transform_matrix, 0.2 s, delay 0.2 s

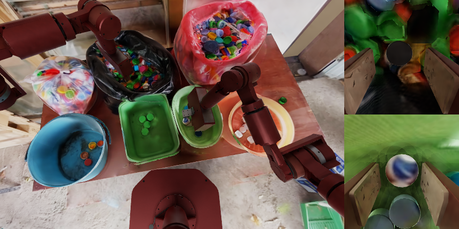R 450 -57 27, -5 33 -94, 99 16 0, 35. L 630 209 94, 0 -1 -100, -74 -67 1, 42. Base. Head 0 68. Camera 226 5 669, 36 1 -93, -1 -100 -1
right matrix: -0.146 0.988 -0.053 0.450 0.930 0.155 0.332 -0.057 0.336 -0.001 -0.942 0.027; gripper: 0.035
left matrix: 0.672 -0.741 -0.001 0.630 -0.741 -0.672 -0.014 0.209 0.010 0.010 -1.000 0.094; gripper: 0.042
base: 0.000 0.000 0.000
head: 0.000 1.185

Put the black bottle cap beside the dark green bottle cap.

right matrix: -0.145 0.988 -0.052 0.450 0.930 0.154 0.333 -0.057 0.337 0.000 -0.941 0.027; gripper: 0.034
left matrix: 0.677 -0.736 -0.002 0.630 -0.736 -0.677 -0.013 0.214 0.008 0.010 -1.000 0.070; gripper: 0.040
